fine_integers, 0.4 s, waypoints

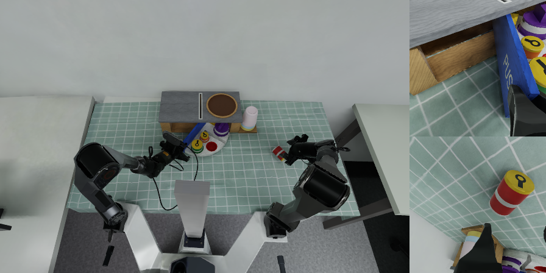R 285 -378 97, 46 25 -85, -79 55 -27, 60. L 307 70 72, 72 -45 -53, -52 -85 0, 8. Camera -162 -24 914, 52 0 -85, 3 -100 2
28480,-37761,9672,-12811,22512,-222,5983,30699,6964,7151,24361,-6889,13583,798

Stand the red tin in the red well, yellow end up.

27922,-39206,8397,-10294,23301,1308,5865,30687,6947,7152,24364,-6893,13587,208
